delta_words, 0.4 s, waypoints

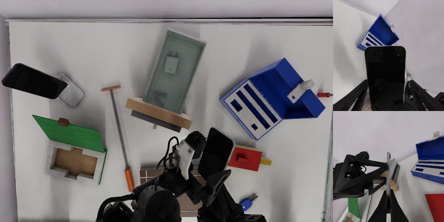R 113 411 -210, -13 7 99, 82 57 6, 8. L 98 403 -151, 85 45 28, 53 -74 -41, 84. Camera 599, -2 100 -8, 100 2 0

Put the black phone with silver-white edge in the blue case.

R right 19 down 4 away 14 tipnear 1 ccw 5 tipright 4 close 8 L left 30 up 10 near 15 tipleft 1 open 1
